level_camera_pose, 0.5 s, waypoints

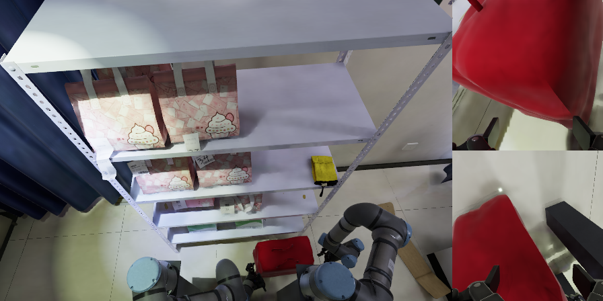R 533 1804 299, -58 80 -17, -22 -35 -91, 88. L 129 1843 263, 36 69 62, 42 48 -77, 88. Camera 2126, -3 83 55, 100 4 0
R633951325442580483478465409088 L532961316536569562542548423088

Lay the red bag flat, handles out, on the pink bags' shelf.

R631954326442580483478465409088 L534964317
